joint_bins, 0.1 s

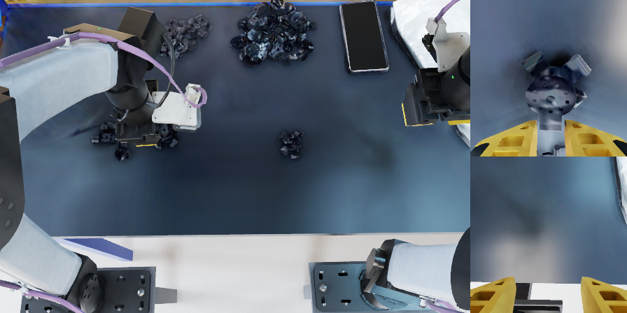R joints -18 84 68 -74 0 -18, 232 -304 144, 0 0 -100, 1 -100 0, 45. L joints -18 100 58 -48 0 69, 273 141 31, -1 1 -100, -100 -4 1, 15. Camera -12 -23 701, 33 2 -95, -2 -100 -3

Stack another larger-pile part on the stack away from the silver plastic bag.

128 128 128 128 128 128 123 128 128 128 128 128 128 0
